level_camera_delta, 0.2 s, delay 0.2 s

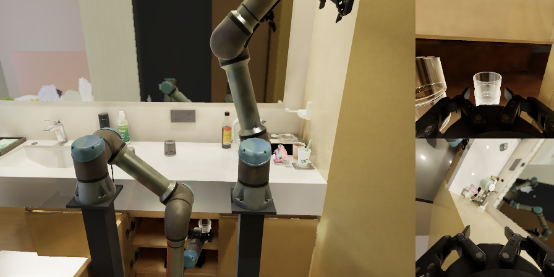R 478 -98 1136, 15 71 69, -52 -54 66, 88. L -24 1059 1292, 23 17 96, 97 0 -23, 88. Camera 1156, 0 35 94, 100 0 0

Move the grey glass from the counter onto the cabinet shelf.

R500500500500500500500 L496499472500500500500
